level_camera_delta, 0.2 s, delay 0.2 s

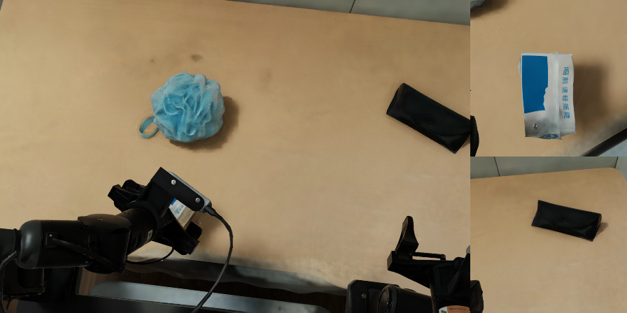R 303 687 77, 21 53 82, 97 -2 -23, 99. L -113 815 132, 23 91 34, 82 0 -57, 99. Camera 949, 0 96 27, 100 0 0

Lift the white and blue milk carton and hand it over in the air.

L510546518500499501460
